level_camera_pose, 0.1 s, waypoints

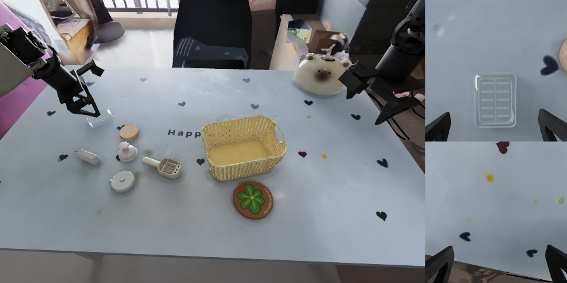R 355 330 369, 0 100 0, -28 0 96, 89. L -367 431 486, 24 95 17, 54 2 -84, 83. Base. Head 0 51. Camera 492, 0 78 63, 100 0 0
R589582342500600500472500596089 L408608372524595517554502416083 B500500500 E500500

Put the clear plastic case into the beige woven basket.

R589582342499600500472500596089 L410616371524595517556501417083 E500496
